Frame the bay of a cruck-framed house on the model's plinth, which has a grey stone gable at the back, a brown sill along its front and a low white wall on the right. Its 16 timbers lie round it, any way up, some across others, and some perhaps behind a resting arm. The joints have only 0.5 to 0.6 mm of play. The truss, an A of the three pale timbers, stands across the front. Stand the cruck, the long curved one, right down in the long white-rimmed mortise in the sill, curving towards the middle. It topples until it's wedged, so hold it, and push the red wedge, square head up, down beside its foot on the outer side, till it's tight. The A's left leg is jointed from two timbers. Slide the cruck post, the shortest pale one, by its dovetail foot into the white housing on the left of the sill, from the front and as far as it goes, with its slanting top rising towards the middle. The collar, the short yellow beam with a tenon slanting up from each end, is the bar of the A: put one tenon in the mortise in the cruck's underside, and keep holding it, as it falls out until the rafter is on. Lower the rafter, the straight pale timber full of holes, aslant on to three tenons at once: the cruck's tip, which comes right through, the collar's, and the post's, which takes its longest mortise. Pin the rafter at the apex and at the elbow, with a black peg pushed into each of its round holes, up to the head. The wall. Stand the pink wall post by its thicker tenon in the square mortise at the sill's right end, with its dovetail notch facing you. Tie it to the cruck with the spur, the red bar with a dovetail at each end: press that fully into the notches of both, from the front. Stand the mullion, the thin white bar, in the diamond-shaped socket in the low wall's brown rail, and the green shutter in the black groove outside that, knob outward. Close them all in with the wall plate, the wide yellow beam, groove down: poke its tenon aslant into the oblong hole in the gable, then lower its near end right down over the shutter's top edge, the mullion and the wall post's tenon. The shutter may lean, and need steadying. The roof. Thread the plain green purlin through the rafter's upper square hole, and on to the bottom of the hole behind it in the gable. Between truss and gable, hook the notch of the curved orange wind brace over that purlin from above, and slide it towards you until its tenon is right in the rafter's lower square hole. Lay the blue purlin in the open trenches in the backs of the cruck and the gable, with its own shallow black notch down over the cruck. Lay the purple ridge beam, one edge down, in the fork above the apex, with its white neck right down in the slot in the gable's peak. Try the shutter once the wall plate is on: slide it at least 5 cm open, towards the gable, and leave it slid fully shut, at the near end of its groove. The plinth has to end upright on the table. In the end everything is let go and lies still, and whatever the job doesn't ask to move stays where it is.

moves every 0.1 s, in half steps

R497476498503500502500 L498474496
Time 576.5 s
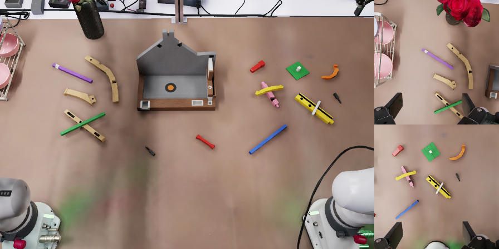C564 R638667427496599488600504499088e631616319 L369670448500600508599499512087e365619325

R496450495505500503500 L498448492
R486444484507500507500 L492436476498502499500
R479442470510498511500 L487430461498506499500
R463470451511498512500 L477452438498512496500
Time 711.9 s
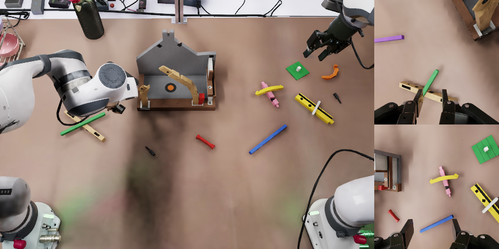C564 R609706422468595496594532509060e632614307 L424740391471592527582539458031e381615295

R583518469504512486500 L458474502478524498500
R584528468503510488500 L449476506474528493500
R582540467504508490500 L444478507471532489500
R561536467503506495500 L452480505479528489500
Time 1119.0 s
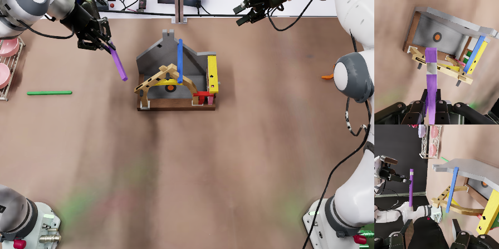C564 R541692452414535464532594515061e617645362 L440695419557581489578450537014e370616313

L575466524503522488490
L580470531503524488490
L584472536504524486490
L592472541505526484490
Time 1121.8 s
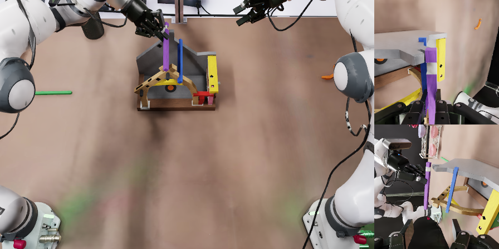C564 R541692452414535464532594515061e617645362 L481706441568569476572430502014e387638349

L509496513
L509494513
L509494513
L509494513
L508496510
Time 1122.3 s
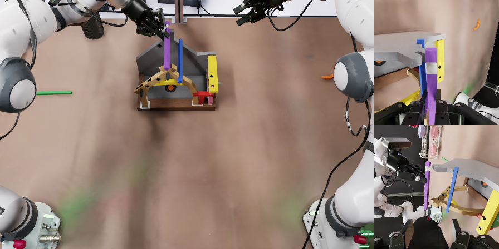C564 R541692452414535464532594515061e617645362 L482705442569569477571430501014e387639350

L504500505
L499500502
L497500498
L495498497
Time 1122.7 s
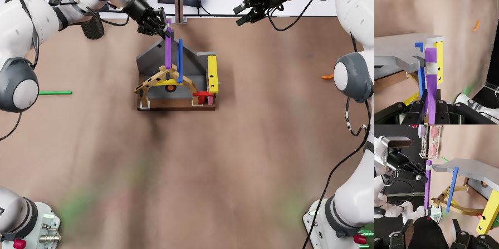C564 R541692452414535464532594515061e617645362 L483706443569569477571430501014e388640350

L496496495
L496498495
L498498496
L498498496
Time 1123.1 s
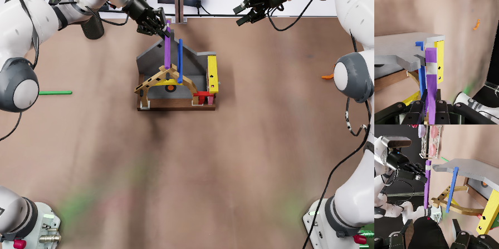C564 R541692452414535464532594515061e617645362 L482706443568569476571430501014e388640351

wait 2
L499502497
L499506497
L500510496497500501490
L500514496
L501514498
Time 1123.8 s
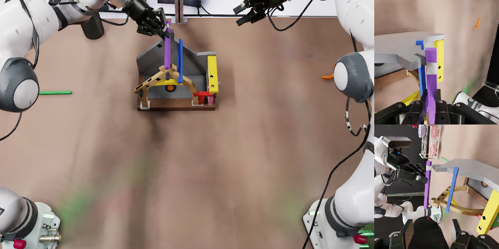C564 R541692452414535464532594515061e617645362 L482706442568569476571430501014e388640351

L501514498
L500510500
L500508500
L500506500
L500506500
L500506500
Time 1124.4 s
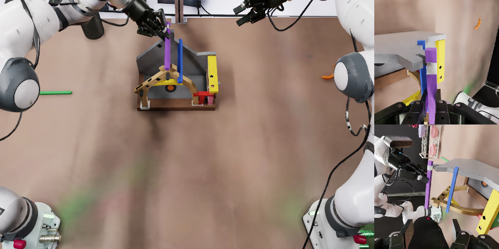C564 R541692452414535464532594515061e617645362 L482707442568569475571430502014e388641351

L500504500
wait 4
L502500501
L502502501501500498490
L502504501
L500508500
L500512500
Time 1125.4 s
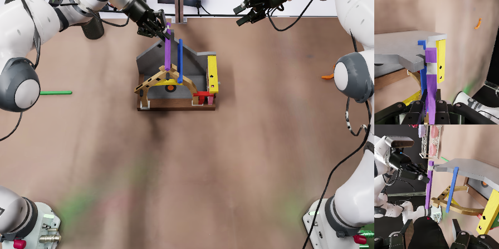C564 R541692452414535464532594515061e617645362 L483708442568569475571430502014e388641351

L500514500
L500518500
L501520503
L501516503
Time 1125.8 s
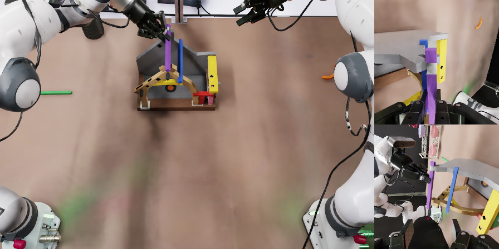C564 R541692452414535464532594515061e617645362 L483709442568568475571430503014e388641351

L501514503
L499514502
L499514502
L499514502
L499514502
L499514502
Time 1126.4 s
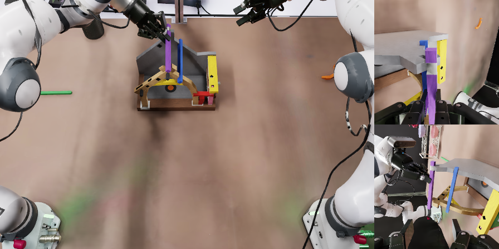C564 R541692452414535464532594515061e617645362 L483710442569568475571430502014e388641351

L499510502
hold
L498494499
L498490499
